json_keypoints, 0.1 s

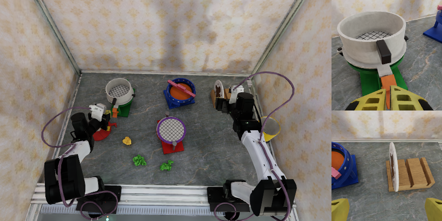R 398 -294 232, 85 2 -52, 2 -100 0, 72. L 374 292 131, 85 -38 -35, -41 -91 0, 0. Camera -108 11 995, 50 -1 -87, 1 -100 2
{"right": {"points": [296.3, -295.8, 294.5, 397.5, -247.7, 231.6, 399.4, -339.8, 231.6]}, "left": {"points": [271.6, 337.9, 173.6, 369.9, 282.7, 131.4, 378.1, 300.9, 131.3]}}

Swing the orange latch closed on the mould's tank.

{"right": {"points": [296.3, -296.0, 294.2, 397.7, -247.4, 231.5, 399.6, -340.4, 231.6]}, "left": {"points": [271.9, 332.9, 161.0, 370.4, 277.8, 119.0, 378.6, 296.1, 119.0]}}
